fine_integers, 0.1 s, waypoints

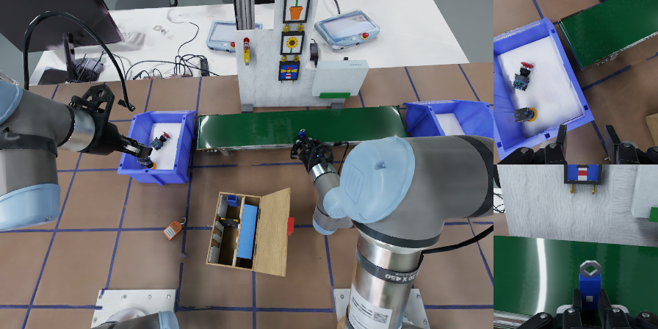R 608 -189 93, 91 16 -39, 17 -98 1, 19. L 465 273 318, 31 -14 -94, -42 -91 0, 40. Camera 183 -26 814, 41 5 -91, -1 -100 -6
60834,-18881,9303,-25382,-2280,-16771,1916,46542,27264,31829,29517,-6570,5205,4021

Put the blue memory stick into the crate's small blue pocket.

60672,-18883,10361,-25420,-2308,-16696,811,47524,25256,31829,29493,-6562,5243,3982
